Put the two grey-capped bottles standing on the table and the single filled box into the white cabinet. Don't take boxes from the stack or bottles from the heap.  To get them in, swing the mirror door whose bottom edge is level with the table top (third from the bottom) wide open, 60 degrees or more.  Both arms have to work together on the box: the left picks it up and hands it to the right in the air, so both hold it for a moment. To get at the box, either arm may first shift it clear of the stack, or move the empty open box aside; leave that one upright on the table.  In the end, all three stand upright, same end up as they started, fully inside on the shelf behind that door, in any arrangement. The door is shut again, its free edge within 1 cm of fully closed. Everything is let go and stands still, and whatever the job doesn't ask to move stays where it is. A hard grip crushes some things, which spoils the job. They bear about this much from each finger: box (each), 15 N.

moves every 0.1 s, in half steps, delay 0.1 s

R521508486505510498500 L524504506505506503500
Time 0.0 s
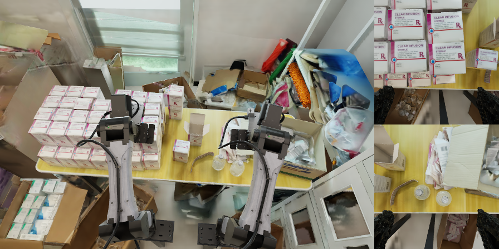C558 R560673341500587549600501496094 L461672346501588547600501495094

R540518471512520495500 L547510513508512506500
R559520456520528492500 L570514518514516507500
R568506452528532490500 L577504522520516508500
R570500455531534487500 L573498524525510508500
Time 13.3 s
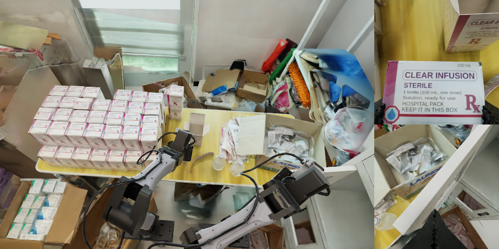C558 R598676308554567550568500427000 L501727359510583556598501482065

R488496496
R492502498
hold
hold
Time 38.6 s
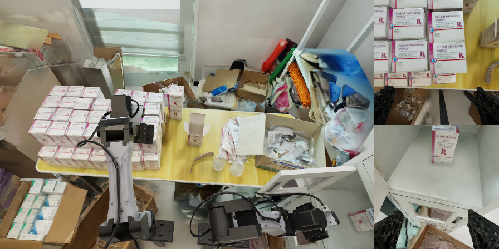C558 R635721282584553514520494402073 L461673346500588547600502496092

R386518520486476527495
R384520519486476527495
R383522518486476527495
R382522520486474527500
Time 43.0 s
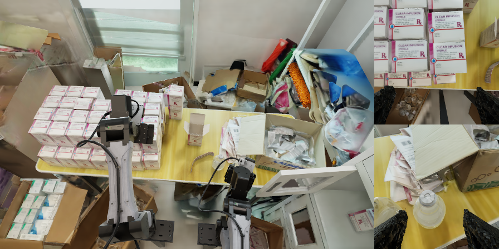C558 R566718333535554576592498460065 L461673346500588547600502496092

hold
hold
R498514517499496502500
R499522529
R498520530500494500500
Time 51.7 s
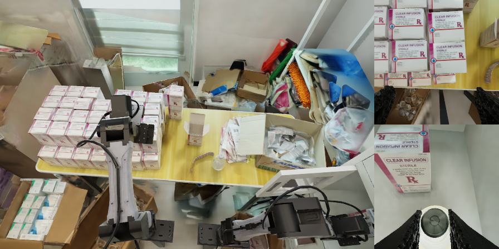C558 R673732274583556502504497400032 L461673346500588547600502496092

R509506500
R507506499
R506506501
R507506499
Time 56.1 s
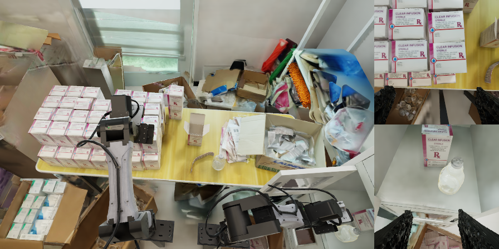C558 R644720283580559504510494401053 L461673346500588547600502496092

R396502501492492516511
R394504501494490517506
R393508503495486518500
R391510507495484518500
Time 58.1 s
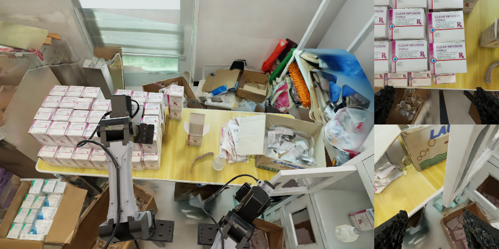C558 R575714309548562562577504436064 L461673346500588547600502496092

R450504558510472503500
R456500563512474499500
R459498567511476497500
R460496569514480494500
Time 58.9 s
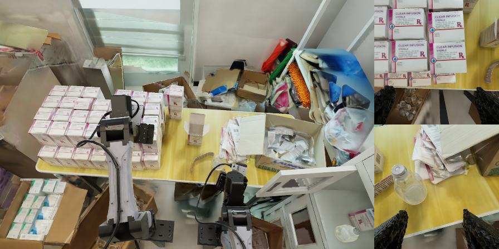C558 R553719328518561577596505474064 L461673346500588547600502496092

R485478546522498491500
R488478541522500493500
R483484536518498491500
R491484527514500494500
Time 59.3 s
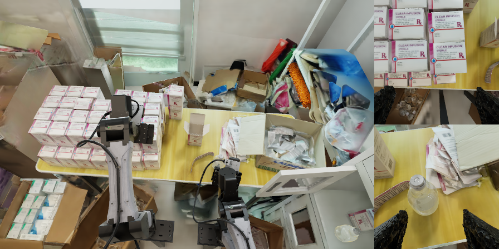C558 R549719334515556581598503480064 L461673346500588547600502496092

R495484522514502494500
R497484519514504494500
R494490517513502493500
R494490515510502494500
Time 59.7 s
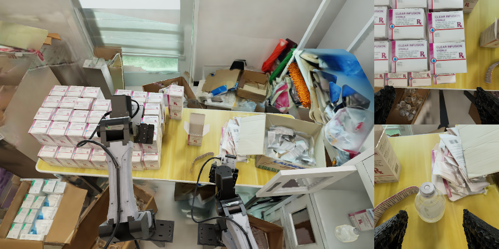C558 R546718337514553584598501482064 L461673346500588547600502496092

R496490516512502495500
R496490516512502495500
R497490514512502495500
R500490509509504496500
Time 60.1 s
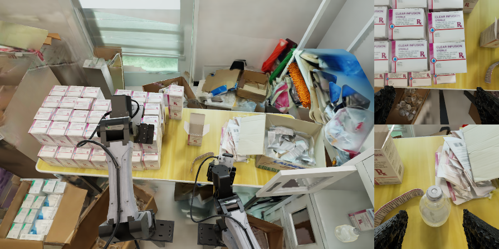C558 R544719339514551585599500484064 L461673346500588547600502496092

R504488506509504496500
R505488503506504496500
R507490504506504496500
R506492501506504496500
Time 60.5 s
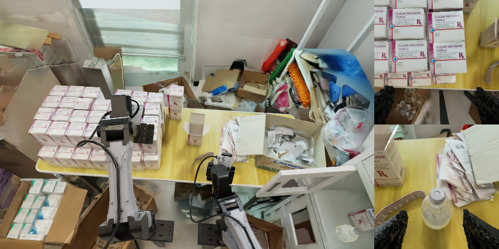C558 R544718340514550585599500484064 L461673346500588547600502496092

R506492501506504496500
R506494501504504497500
R504496500
R502496501
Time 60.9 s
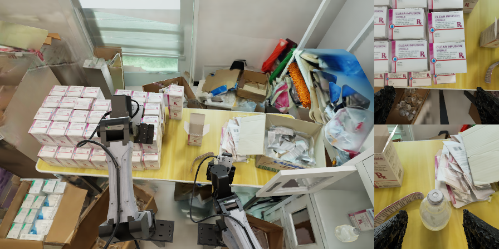C558 R544718340516549586598499483064 L461673346500588547600502496092

R500496500
hold
hold
hold
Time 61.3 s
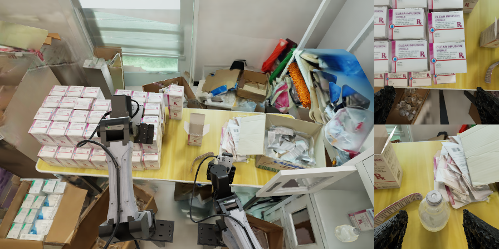C558 R544718340517548586598498482064 L461673346500588547600502496092

R501512516
R502522530
R502524530
R502524530
R501510530505494503500
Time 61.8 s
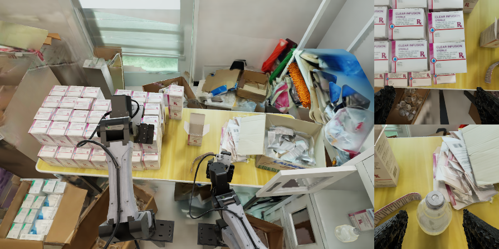C558 R545722343518551584598496481064 L461673346500588547600502496092

R500504531507494504500
R498506526506494505500
R495504518504494505500
R496504516504496505500
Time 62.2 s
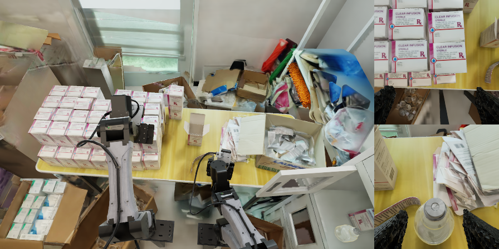C558 R545724347518549585598496482064 L461673346500588547600502496092

R499506515
R501514516
R501514516
R500510513
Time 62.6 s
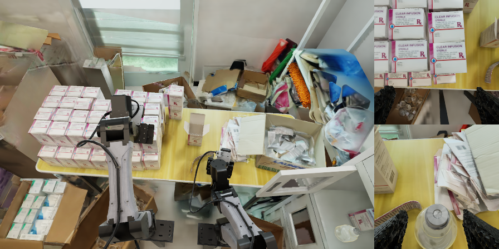C558 R545725349517548586598497482064 L461673346500588547600502496092

R498504508
R500502504
R499504502
R500506500
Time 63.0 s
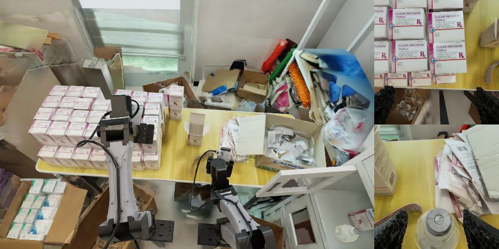C558 R545725350517547586598498482064 L461673346500588547600502496092

R500506500
R500506500
R498506499
R498504499
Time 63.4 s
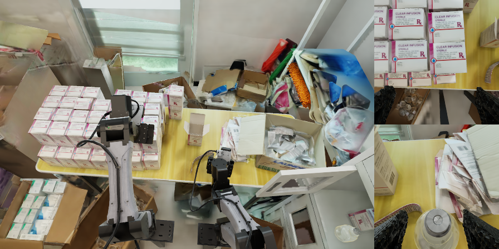C558 R545725350516548586598499483064 L461673346500588547600502496092

hold
hold
hold
R502500501498500499460
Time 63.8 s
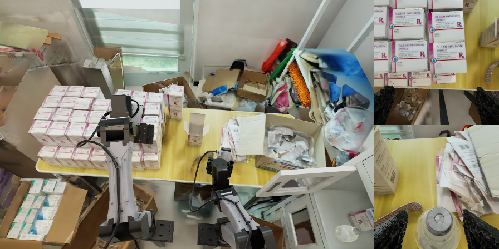C558 R545726350515548586599499483064 L461673346500588547600502496092

R502500501498500499460
R502500501500500500460
R500500500500500500469
R500500500500500500469
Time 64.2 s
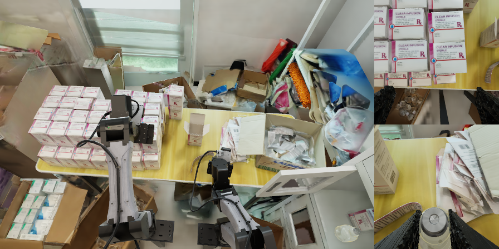C558 R545726350515548586599499484032 L461673346500588547600502496092

R500500500500500500469
R493482487
R486466475
R493450456497504505490
R503436445497508510490
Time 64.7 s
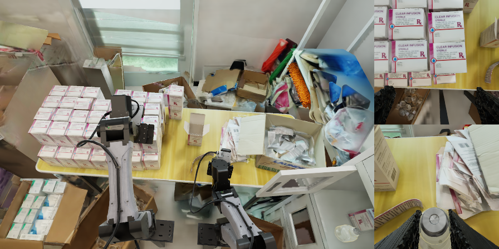C558 R545725348514549586599498485032 L461673346500588547600502496092

R528442438494518517490
R541460429490522520490
R552484421484526519490
R557496419480526517490
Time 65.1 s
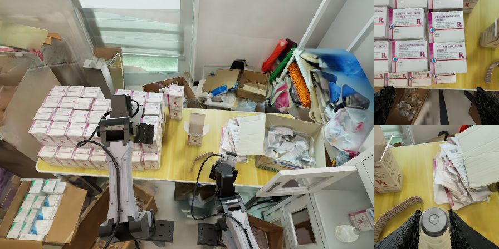C558 R548716339516550585598505479032 L461673346500588547600502496092

R552494421481526515490
R549490422485526512490
R548486424487526511490
R549490422486528509490
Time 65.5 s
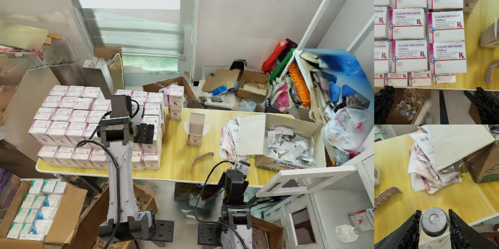C558 R558715328526557578593508463032 L461673346500588547600502496092

R548488424488530505490
R543486425490528502490
R545484426491530500490
R547484425492532498490
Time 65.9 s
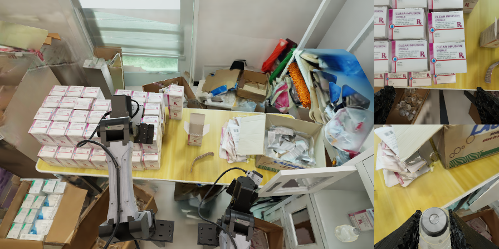C558 R568716316539563567583507445032 L461673346500588547600502496092

R548482428494532495490
R548482433495532493490
R549478440497530489490
R552474448499530488490
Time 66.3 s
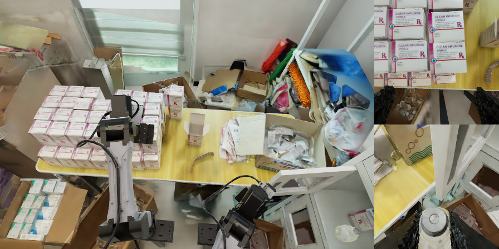C558 R579716304555566551566502425032 L461673346500588547600502496092

R557470460501524485490
R565468470502522483490
R576466488505514482490
R586466499508510480490
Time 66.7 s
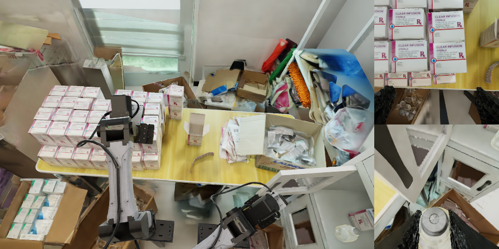C558 R588716293566567535548498413032 L461673346500588547600502496092

R594466510510504476490
R597466516511500474490
R602464521512496472490
R604458520511496470490
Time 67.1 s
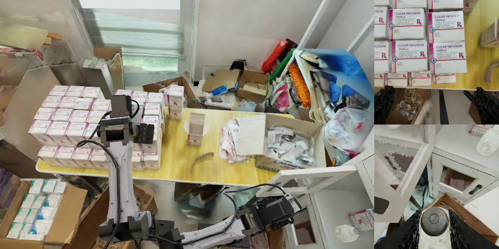C558 R600717291570565530541497409032 L461673346500588547600502496092

R606454521511494465490
R605452523511492465490
R607450524509492464490
R607450524508494463490
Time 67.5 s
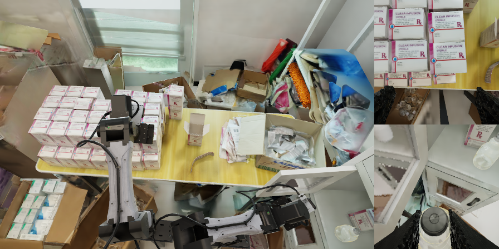C558 R614718292572562530541497409032 L461673346500588547600502496092

R610442523507494461490
R614430523506496458490
R620422521504498457490
R621420522503498459490
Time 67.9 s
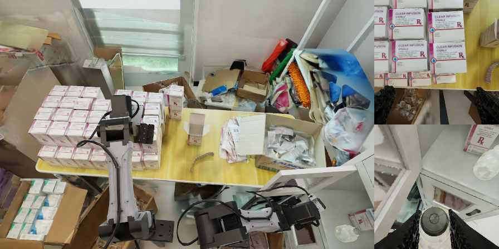C558 R627723294574560531542495409032 L461673346500588547600502496092

R621424519500502460490
R618432516499504463490
R617438513497508467490
R616442510496510469490
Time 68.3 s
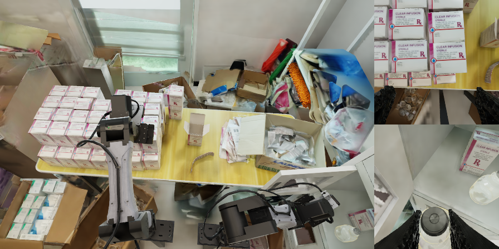C558 R642722296578555530542491409032 L461673346500588547600502496092

R616446510496514473490
R613452509497516476490
R610460509499518479490
R605468514503518481490
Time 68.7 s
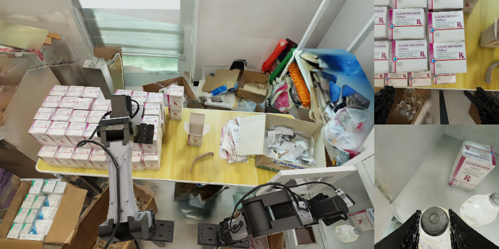C558 R657722296582553523536486408032 L461673346500588547600502496092

R596484518514520487490
R583492518522520491490
R564488515522516491490
R549486514522514491490
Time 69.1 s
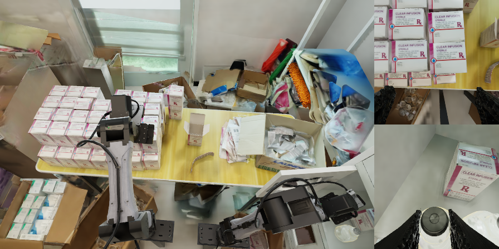C558 R669728297582554518529489405032 L461673346500588547600502496092

R540484514521512490490
R538486513519510489490
R532480512515508488490
R530478511512506486490
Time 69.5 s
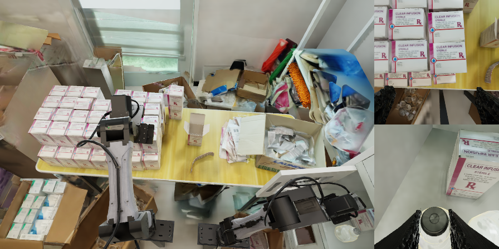C558 R672732297582555518524495403032 L461673346500588547600502496092

R525482513511504488490
R523488512508504488490
R519492512507504490490
R517498511506504492490
